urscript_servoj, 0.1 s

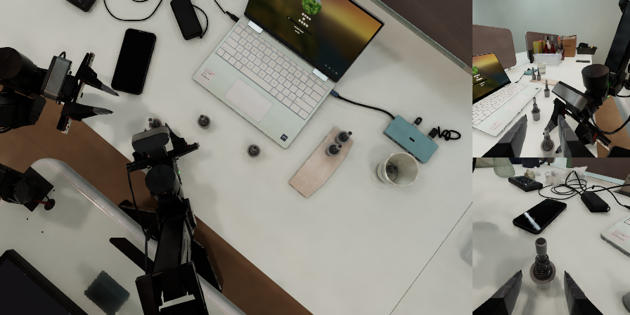R joints 56 125 57 50 0 -1, 310 143 38, 53 78 -34, 83 -56 1, 47. L joints 16 91 23 71 85 -1, 294 216 168, 37 -93 0, -93 -37 -1, 34. Camera 294 -110 889, 10 7 -99, 62 -78 0
servoj([0.9859, 2.1829, 0.9912, 0.8696, -0.0025, -0.0243]) # right
rq_move(119) # right
servoj([0.2878, 1.5799, 0.3986, 1.2319, 1.4881, -0.0233]) # left
rq_move(156) # left

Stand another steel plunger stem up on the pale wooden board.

servoj([0.9855, 2.2685, 1.0462, 0.9116, -0.0040, -0.0188]) # right
rq_move(118) # right
rq_move(154) # left
